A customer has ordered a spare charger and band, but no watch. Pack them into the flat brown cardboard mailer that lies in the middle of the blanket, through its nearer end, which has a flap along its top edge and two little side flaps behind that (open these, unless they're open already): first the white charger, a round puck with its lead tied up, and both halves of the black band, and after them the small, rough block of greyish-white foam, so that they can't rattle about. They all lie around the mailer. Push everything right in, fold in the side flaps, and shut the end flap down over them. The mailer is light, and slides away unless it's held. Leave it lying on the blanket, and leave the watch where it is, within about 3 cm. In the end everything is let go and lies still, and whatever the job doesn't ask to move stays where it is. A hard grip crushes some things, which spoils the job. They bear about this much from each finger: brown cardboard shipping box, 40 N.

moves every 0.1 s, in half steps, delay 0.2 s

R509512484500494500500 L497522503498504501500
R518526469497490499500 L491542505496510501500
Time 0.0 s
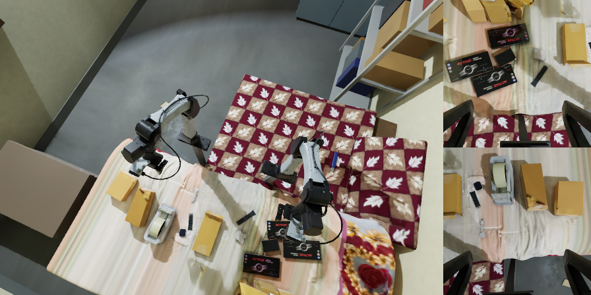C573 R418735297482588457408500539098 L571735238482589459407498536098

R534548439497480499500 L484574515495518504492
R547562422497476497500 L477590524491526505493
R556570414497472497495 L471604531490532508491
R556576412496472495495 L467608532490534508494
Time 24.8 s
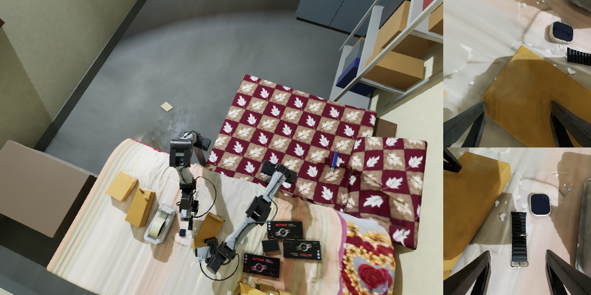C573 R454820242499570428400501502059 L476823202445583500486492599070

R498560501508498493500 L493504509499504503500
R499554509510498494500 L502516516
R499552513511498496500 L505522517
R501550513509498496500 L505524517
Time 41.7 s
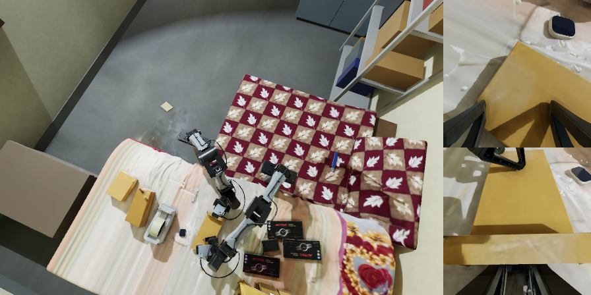C573 R493828242464557426410500544027 L475826202441580499491495599071

R514512542512498498500 L507524512504500494500
R508498564515498494500 L507524512504500494500
R505474573513496490500 L507524512504500494500
R507472551508496488500 L507524512504500494500
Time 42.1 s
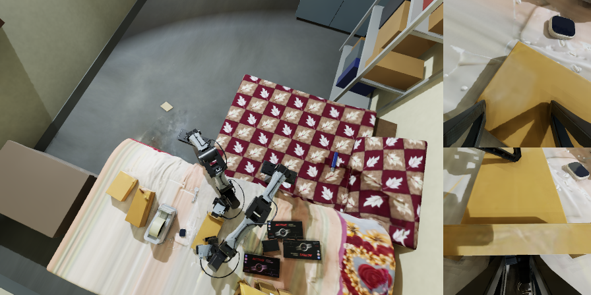C573 R492830245462560429410496544027 L475826202441580499491495599071

R493472543508496486500 L507524512504500494500
R478476554513494489500 L507524512504500494500
R471478563515492490500 L507524512504500494500
R464478557515490488506 L507524512504500494500
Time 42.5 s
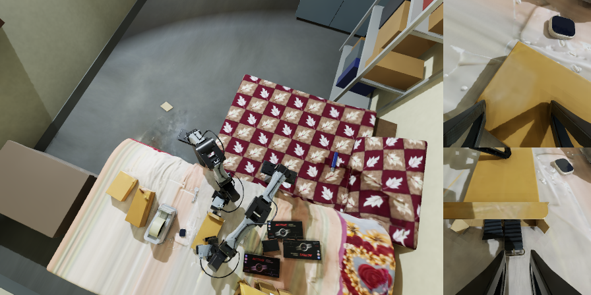C573 R490824255465563431410496543027 L475826202441580499491495599071

R456484558515488490506 L507524512504500494500
R453492555518486491500 L507524512504500494500
R446496549516484492510 L507524512504500494500
R445498547516482492510 L507524512504500494500
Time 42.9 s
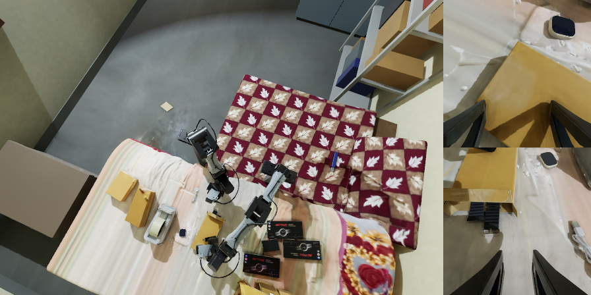C573 R484818267470569434408498539032 L475826202441580499491495599071

R444502548519480493505 L507524512504500494500
R449504546517480493509 L507524512504500494500
R458506540516480492509 L507524512504500494500
R466506535515480494505 L507524512504500494500
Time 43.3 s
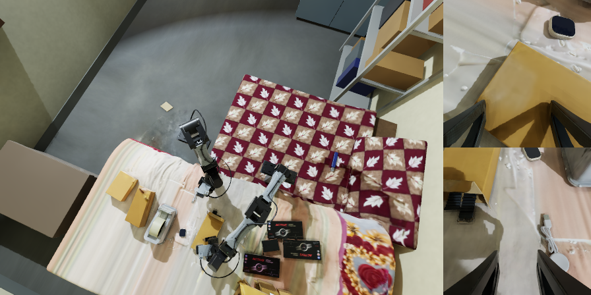C573 R473816275476573437406499534044 L475826202441580499491495599071

R475508529513482495500 L507524512504500494500
R488508520511484496500 L507524512504500494500
R489510517510486494505 L507524512504500494500
R489510517510488494505 L507524512504500494500
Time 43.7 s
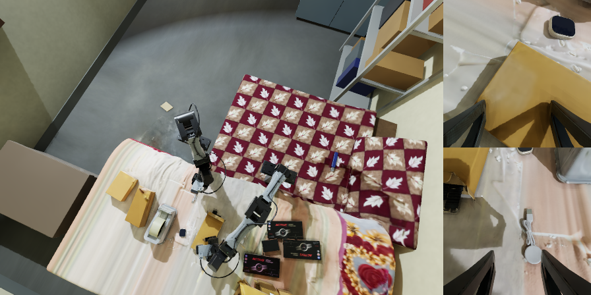C573 R466815280480576438404499529050 L475826202441580499491495599071

R488510520509490496500 L507524512504500494500
R489510517509490496500 L505524513504500494500
R489510517509490496500 L505524513504500494500
R491512514509492496500 L507524512504500494500
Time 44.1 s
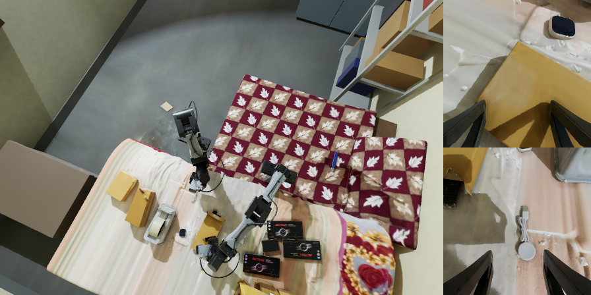C573 R464815282483577439403500526054 L475826202441580499491495599071

R493510516509492496500 L507524512504500494500
R491512516509492495500 L507524512504500494500
R494510513509494495500 L507524512504500494500
R499510509509494495500 L507524512504500494500
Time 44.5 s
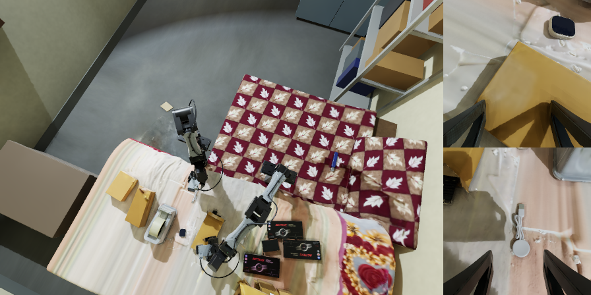C573 R462815284485578440403500524054 L475826202441580499491495599071

R502510506507494495500 L507524512504500494500
R501508504505496496500 L507524512504500494500
R501508504505496496500 L507524512504500494500
R501508504505496496500 L507524512504500494500
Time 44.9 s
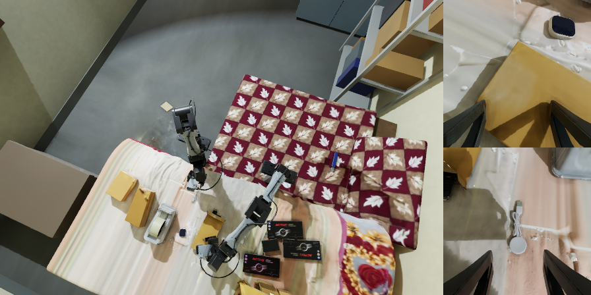C573 R462815285485579441403500523054 L475826202441580499491495599071

R501508504505496496500 L507524512504500494500
R501508504 L507524512504500494500
R501506504 L507524512504500494500
R501506504 L507524512504500494500
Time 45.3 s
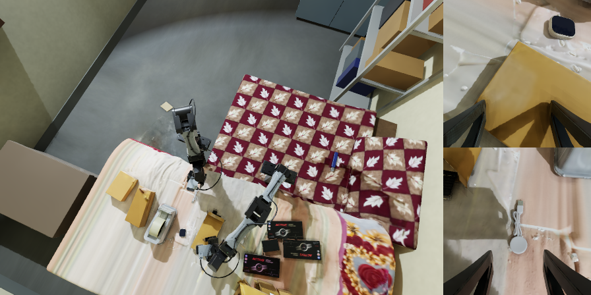C573 R462815285488580441402501522054 L475826202441580499491495599071

R499504503 L507524512504500494500
R499504503 L507524512504500494500
L507524512504500494500
L507524512504500494500
